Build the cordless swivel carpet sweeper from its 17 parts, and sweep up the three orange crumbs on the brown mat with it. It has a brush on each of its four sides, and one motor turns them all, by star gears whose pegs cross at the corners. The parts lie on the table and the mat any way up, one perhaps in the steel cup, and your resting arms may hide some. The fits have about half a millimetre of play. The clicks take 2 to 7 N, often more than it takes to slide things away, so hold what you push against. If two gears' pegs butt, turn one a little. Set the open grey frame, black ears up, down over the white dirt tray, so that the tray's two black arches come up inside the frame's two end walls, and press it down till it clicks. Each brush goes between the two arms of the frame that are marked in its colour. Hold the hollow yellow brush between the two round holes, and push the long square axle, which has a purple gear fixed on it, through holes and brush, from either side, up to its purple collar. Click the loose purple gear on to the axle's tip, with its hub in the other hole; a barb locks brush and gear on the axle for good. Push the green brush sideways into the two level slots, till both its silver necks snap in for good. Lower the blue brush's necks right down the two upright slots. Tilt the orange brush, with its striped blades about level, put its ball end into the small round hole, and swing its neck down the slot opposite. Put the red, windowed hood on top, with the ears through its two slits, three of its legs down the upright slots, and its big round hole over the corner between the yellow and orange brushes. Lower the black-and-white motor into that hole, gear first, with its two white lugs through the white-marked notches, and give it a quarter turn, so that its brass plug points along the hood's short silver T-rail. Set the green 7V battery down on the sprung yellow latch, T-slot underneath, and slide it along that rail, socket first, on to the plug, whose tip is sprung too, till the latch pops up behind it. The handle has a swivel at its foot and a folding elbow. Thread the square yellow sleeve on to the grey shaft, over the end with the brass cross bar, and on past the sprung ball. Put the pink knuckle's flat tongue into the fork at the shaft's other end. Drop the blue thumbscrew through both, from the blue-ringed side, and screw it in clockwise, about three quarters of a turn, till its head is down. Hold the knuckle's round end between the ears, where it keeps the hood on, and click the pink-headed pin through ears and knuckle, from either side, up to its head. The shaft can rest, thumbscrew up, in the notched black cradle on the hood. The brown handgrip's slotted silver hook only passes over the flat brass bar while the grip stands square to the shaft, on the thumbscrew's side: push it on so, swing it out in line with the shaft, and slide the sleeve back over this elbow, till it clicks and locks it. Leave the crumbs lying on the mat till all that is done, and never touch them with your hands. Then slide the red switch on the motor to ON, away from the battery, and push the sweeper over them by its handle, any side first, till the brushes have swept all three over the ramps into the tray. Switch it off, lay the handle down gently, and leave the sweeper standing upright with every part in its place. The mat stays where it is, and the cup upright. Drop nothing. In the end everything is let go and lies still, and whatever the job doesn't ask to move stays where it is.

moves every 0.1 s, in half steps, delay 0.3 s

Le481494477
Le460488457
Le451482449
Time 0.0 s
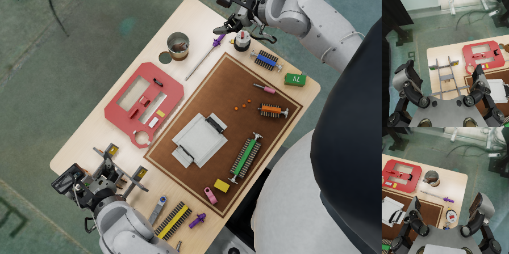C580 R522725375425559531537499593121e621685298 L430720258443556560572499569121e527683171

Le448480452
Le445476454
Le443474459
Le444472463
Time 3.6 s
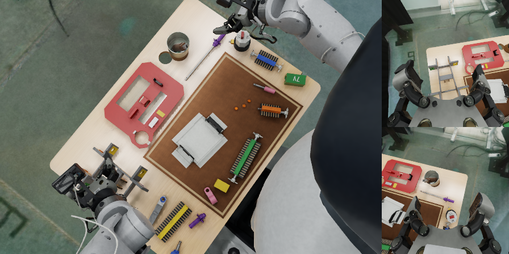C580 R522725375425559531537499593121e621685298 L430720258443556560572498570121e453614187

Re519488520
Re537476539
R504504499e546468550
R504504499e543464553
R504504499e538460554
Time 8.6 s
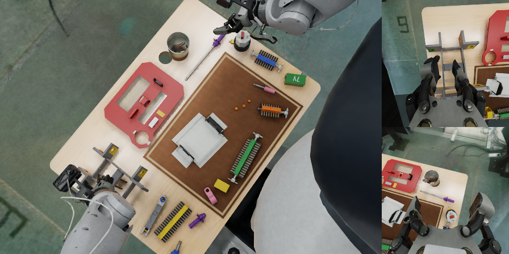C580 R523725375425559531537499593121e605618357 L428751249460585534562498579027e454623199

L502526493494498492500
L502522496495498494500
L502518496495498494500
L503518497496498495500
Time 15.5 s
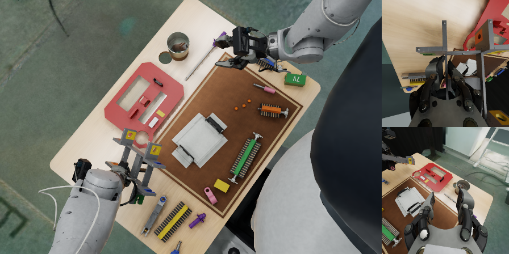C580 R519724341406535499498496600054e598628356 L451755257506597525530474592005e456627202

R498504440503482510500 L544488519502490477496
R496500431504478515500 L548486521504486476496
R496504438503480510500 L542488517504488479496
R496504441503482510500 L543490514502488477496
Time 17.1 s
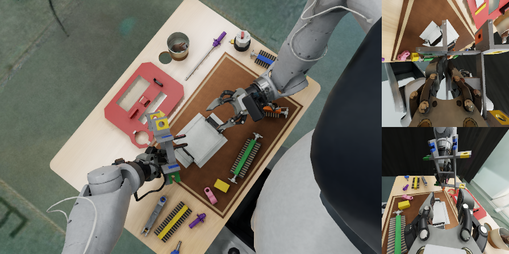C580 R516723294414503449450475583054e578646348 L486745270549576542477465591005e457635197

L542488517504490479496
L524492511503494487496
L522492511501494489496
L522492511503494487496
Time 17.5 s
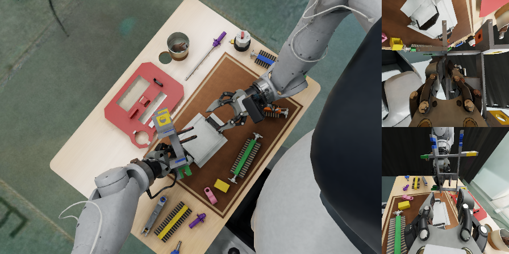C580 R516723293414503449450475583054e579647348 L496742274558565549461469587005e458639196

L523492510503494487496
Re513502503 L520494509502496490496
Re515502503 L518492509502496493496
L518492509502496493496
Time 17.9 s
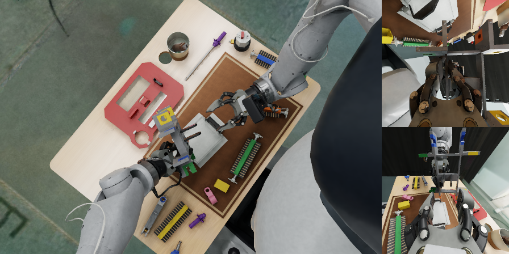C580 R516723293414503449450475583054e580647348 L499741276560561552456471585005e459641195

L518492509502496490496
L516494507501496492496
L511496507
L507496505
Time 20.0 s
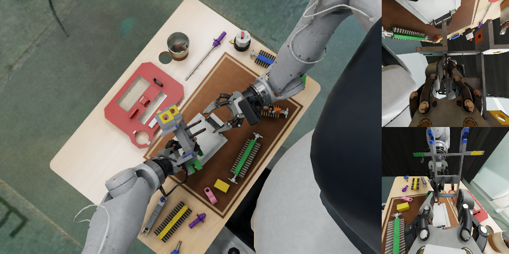C580 R513723292414504449450475583054e580648348 L504739278563555555450475583005e460644195

R482496494500502500500
R485498497
R486498496
R485498494
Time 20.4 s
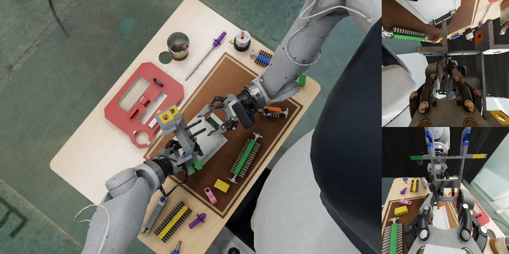C580 R509723290414504450450476583054e578648347 L504739278563555555450475583005e460644195

R485500491
R485500491
R491500495
R494500499501500502460
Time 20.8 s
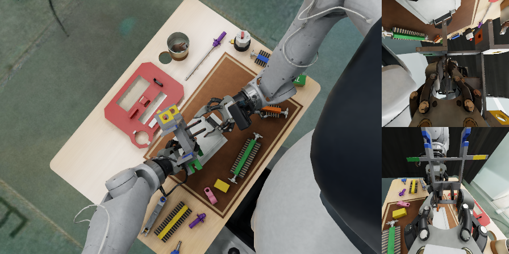C580 R507723289413504450451476584054e577648347 L504739278563555555450475583005e460644195

R498500501501500502460
R498500501500500500460
R500500500500500500466
R500500500500500500466
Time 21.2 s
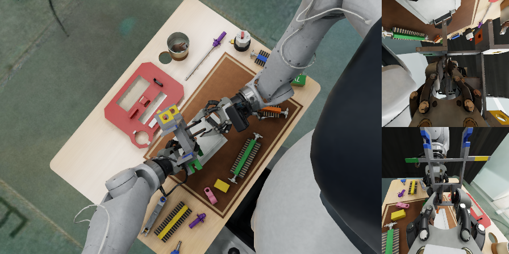C580 R505723288413504450451476584038e576649346 L504739278563555555450475583005e460644195

R500500500500500500466
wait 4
L500500500500500500520
L500500500500500500520
L500502500500500500515
L499504498
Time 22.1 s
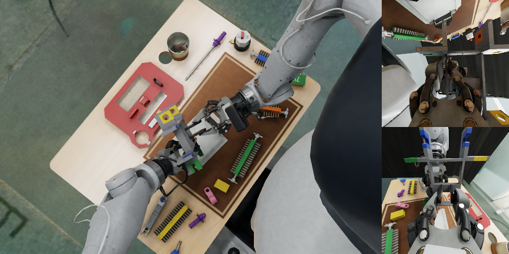C580 R505723288413504450451475584035e576649346 L504739278563555555450475583007e460644195

L497504497
L499504496
L499504496
L499504496
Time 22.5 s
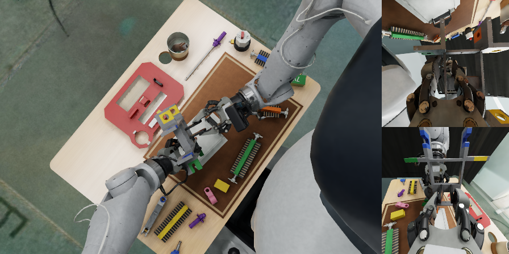C580 R505723288413504450451475584035e576649346 L505739278563554556449474582023e460643194

L499504496
L499504496
L499504496
L500504497
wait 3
R499498498 L481486482
L462470466
L451468462503502503500
L461472465505506506500
L472488466512514511500
L480500470515520516500
L486514467516524520500
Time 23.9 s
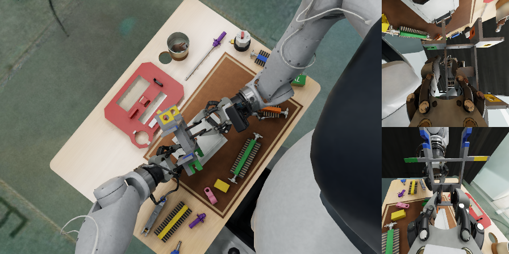C580 R505723288413504450451476584035e575649346 L498735271563555555451473583024e458639190

L488516469519526520500
R501486502504500492490 L489518468518526519500
R501472502509498482490 L490518469518526519500
R503484503514498476490 L493516469519526520513
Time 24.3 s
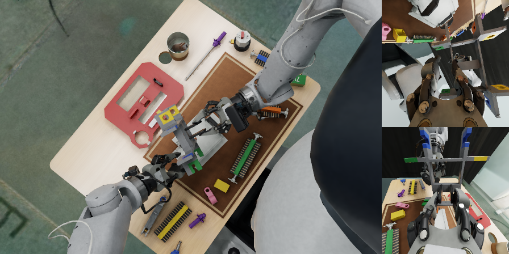C580 R505723288413504450451476584035e575647346 L495736265565556552468458585024e457637187

R503508503517500471490 L492516471518526522513
R504520502519498466490 L490516469518526522508
R503518497519496466490 L489516470519526520500
R502516499519498466490 L489518468518526519500
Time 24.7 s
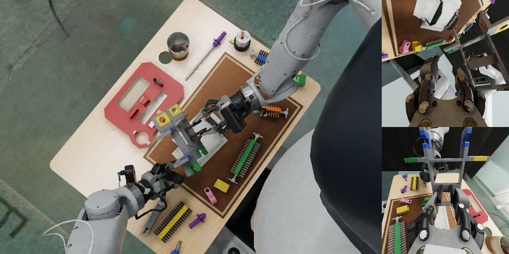C580 R505721288415520451447477582035e574638349 L493740258566559547492443582031e457636187

R505518496518498468490 L489518468518524522500
R505518496518496468490 L489518470518524522500
R505520496519496466490 L490516469519526520500
R502518496519496466490 L490518469519526520500
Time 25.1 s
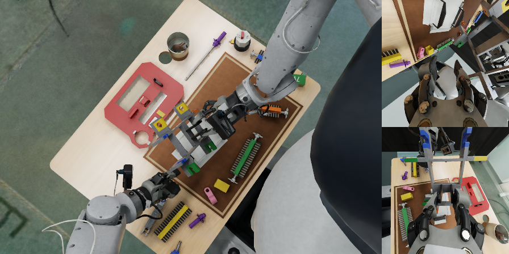C580 R506725288423545455442479579035e569628350 L491743252566562543514434574036e457636187

R501518494518496468490 L489518468518526519500
R499518496519498469490 L490516469518526519500
R500518497519498466490 L489518470518526522500
R501518494519496466490 L490516469518526522500
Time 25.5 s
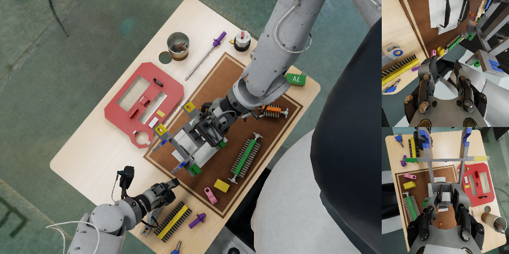C580 R507730288438568461436485575035e561619347 L489747246563566540538428559036e456635186

R497518497519496469490 L493516469519526520500
R499520496518496468490 L492516468519526520500
R499522498519498466490 L492516468518526519500
R496528498517498471490 L493516469518524519500
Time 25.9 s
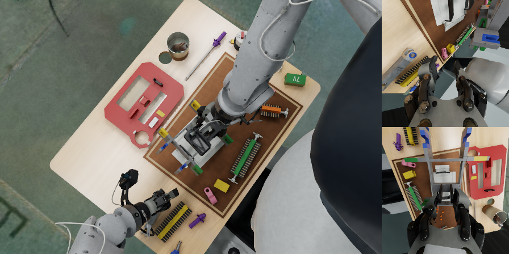C580 R508734287461588473432492573035e551613339 L486752240560571537561429536036e456634185

R496534495515496475490 L493516469519524520500
R502550496510498484490 L495516465518526519500
R501558494 L494518467518526519500
R506556498 L495518468518526519500
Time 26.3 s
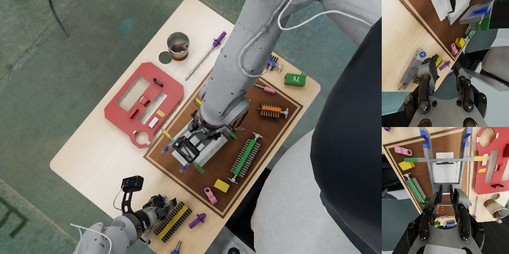C580 R507739287483597485430499571035e543613331 L484755234556575536576437513036e456634183

R506548501 L496518467518526519500
R506528501 L495518468518524519500
R508512501 L494518467518524519500
R504504502 L495518465518526519500
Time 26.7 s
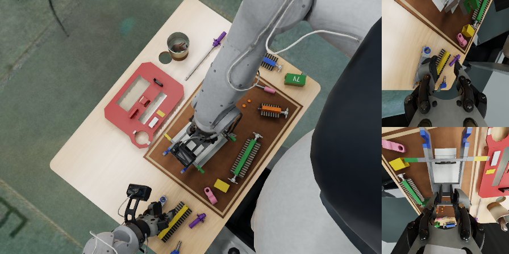C580 R507748286487598488429499571035e539620326 L482758229552577536584447492036e457634180

R504504502 L495518465518526519500
R504504502 L495518465519526520500
R504504502 L494518464518524522500
R504504502 L496516467515522519500
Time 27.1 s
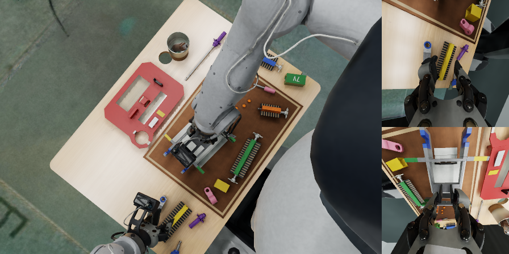C580 R507751286487598488429499571035e539623326 L481762222547579538587465465036e457635176

R504504502 L499514473513520513500
R503502500 L496512480510516510500
L497508487505508506500
L500506490505508506500
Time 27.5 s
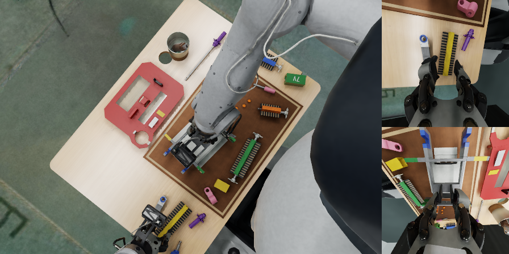C580 R507751286487598488429499571035e539623326 L479765217543581541583483447036e458636174

L498506488506510508500
L499508486506510508500
L497508487506510508500
L496508485506510508500
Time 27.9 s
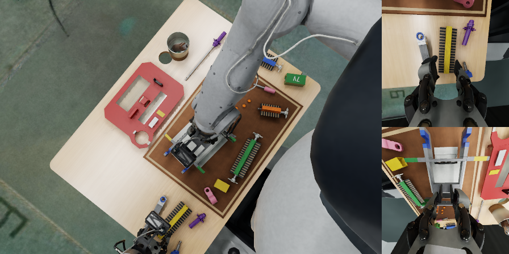C580 R507751286487598488429500571035e539623326 L479766215541581542580490440036e458636174

L497504490504506505500
L501502494
hold
hold
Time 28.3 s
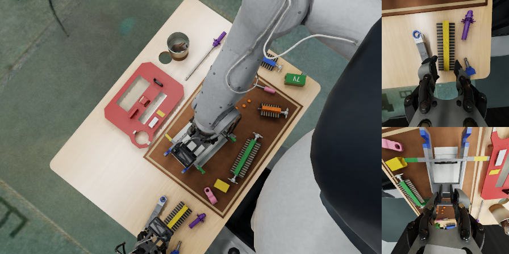C580 R507751286487598488429500571035e539623326 L478768212540581543575498434036e459637173

hold
R501506502
R501510502497500500490
R503514500
R501516502
R501518502
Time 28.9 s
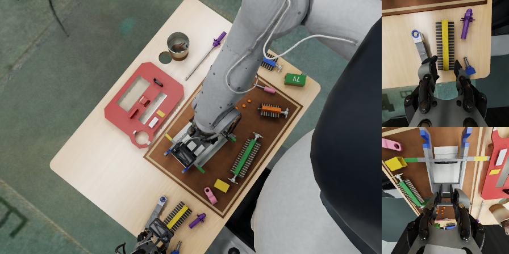C580 R507752286487598487429500571035e539624326 L478768212540581543575499434036e459637173

R500518500
R499516498
R499514498
R500512500
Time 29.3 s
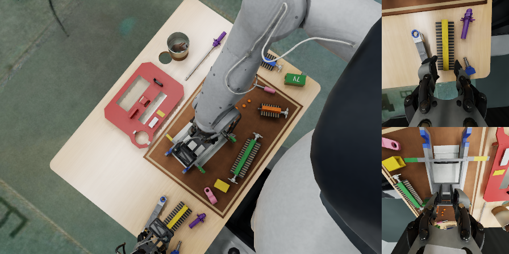C580 R508755287487598487430501571035e539626325 L478768212540581543575499434036e459637173

R500512500
R502514499
R502514499
R500508500
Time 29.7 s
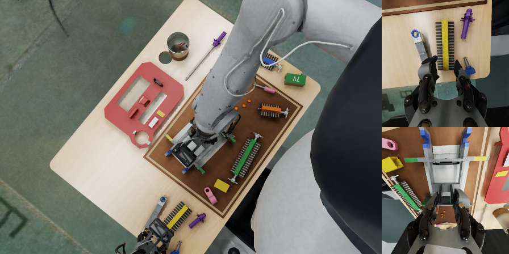C580 R507758287487598487430501571035e539629325 L478768212540581543575499434036e459637173

R500504500
R500504500
R500504500
R500504500
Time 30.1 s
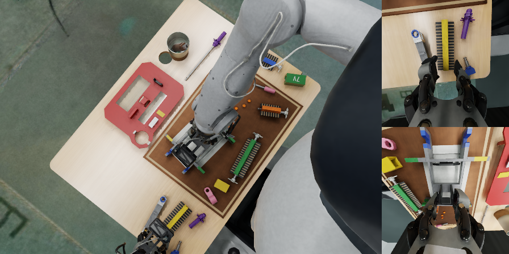C580 R507759287488598486429501571035e539630324 L478768212540581543575499434036e459637173

R500504500
R500504500
R500504500
R500504500
R500504500
R500504500
R500504500
R500504500
R500502500
R502498499
R502500499500500500516
R500500500500500500516
R500500500500500500514
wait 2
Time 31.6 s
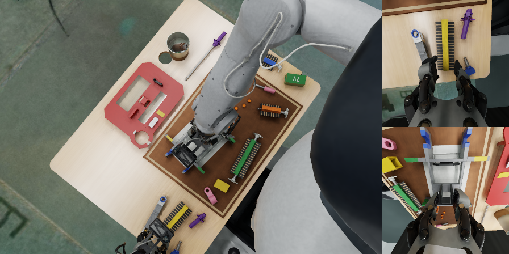C580 R507759286487598486429501571041e539630324 L478768212540581543575499434036e459637173

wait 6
R503474507
R509446514
R504452543505500503500
R503470564508498507500
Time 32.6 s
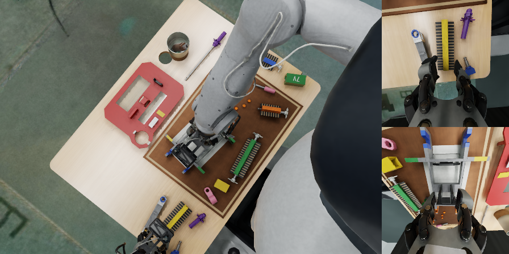C580 R508759286488598486429501571049e539629325 L478768212540581543575499434036e459637173

R506496577509498505472
R506510580509500505472
R507516579512498506482
R507516579512498506500
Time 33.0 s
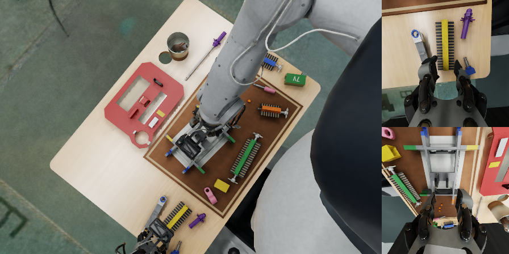C580 R510752294486598489428497570044e541622329 L478768212540581543575499434036e459637173

R506516577511498507500
R507516579511500507500
R508512548507500502500
R506512549507500502500
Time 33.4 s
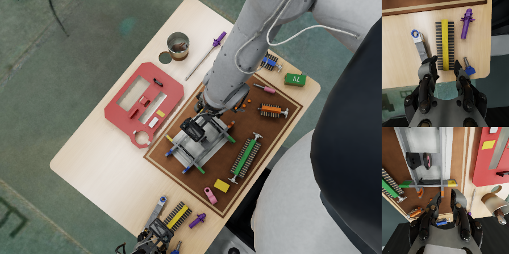C580 R511755309482598496427489568022e543621332 L478768212540581543575499434036e459637173

R505516560509498505500
R511518576512498506500
R508512548507500502500
R508512551505500503500
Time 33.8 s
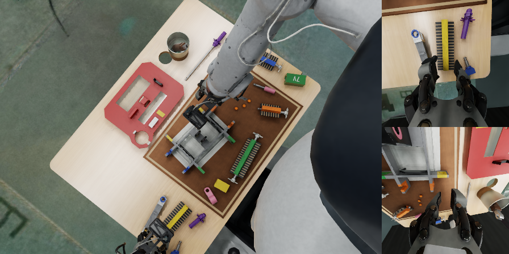C580 R512757320479598502427483566022e545622334 L478768212540581543575499434036e459637173

R506516562508498507500
R513518580511500504500
R508512548507500502500
R506512549507498502500
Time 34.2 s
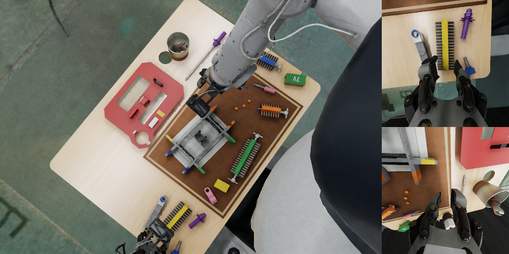C580 R513760331475597507427477564022e547624335 L478768212540581543575499434036e459637173

R507516559509498505500
R512516572511500504500
R511512548507500502500
R507510541505498503500
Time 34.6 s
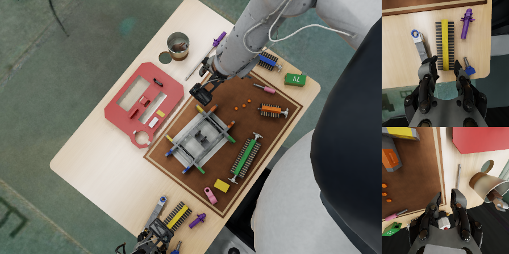C580 R515763342472595512427471561022e549627337 L478768212540581543575499434036e459637173

R505510537505498503500
R506510539
R504508530504500502500
R503506526
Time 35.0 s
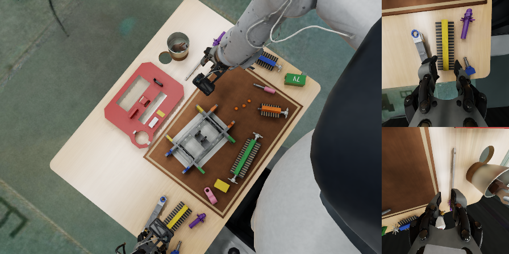C580 R516765352470594516427466559022e551630338 L478768212540581543575499434036e459637173

R505504519504500502500
R502504519
R505504516
R504504517501498502500
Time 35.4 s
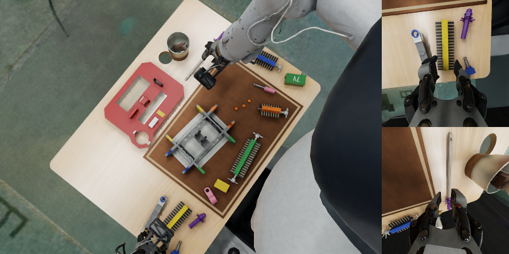C580 R517766357469593518427464558022e552632339 L478768212540581543575499434036e459637173

R503504516
R503504513
R502502506
hold
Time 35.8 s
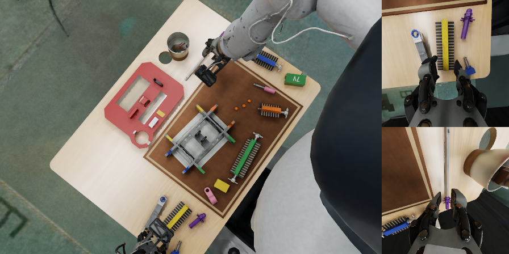C580 R517767360468593520427462557022e553634339 L478768212540581543575499434036e459637173

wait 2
R497514505
R493524508
R491526505
R491518502
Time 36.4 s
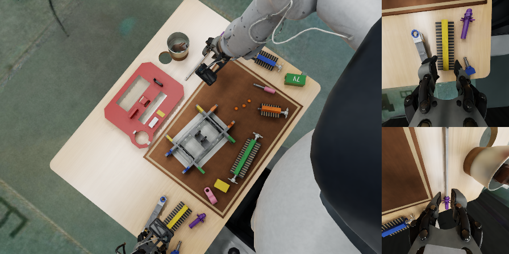C580 R517767361467592520427462557022e553634339 L478768212540581543575499434036e459637173

R493516501
R493514501
R492514499
R490514500
